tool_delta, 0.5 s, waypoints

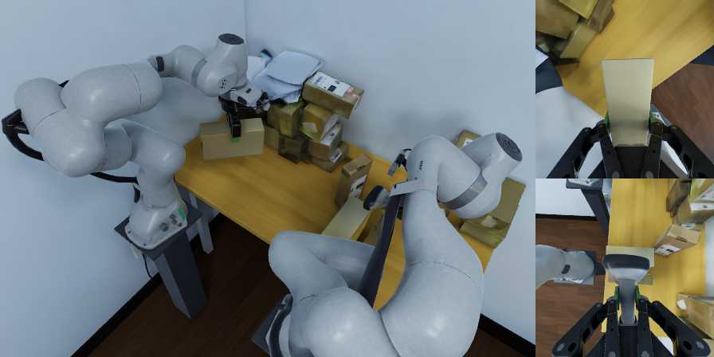R 339 807 589, -37 90 23, 52 -1 85, 32. L -112 847 932, -5 100 3, 22 4 -97, 67. Camera 1113, 0 76 65, 100 0 0

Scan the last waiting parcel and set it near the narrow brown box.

R502504505502502498469 L551570482499503537460
